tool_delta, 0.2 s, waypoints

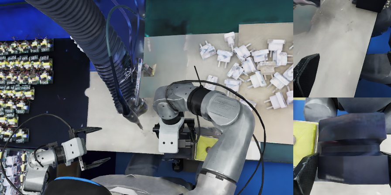R -159 815 -15, 0 82 -57, -100 1 1, 74. L -372 776 -24, 75 62 24, 30 0 -95, 82. Camera 860, -29 95 13, 96 29 0

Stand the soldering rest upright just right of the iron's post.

R512500486500501500487 L500500500500500500501
